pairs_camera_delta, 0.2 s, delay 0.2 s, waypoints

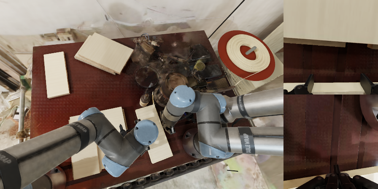R 120 172 714, -7 55 83, 32 80 -51, 1. L -4 213 701, -6 33 94, -31 -90 29, 86. Camera 747, 11 -34 -93

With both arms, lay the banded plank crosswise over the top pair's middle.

R: position x=-8 y=-4 z=-37 rotation rx=+0.4 ry=-1.5 rz=+0.2 grip=-1 | L: position x=+1 y=-9 z=-35 rotation rx=+0.7 ry=+1.0 rz=-0.6 grip=+1
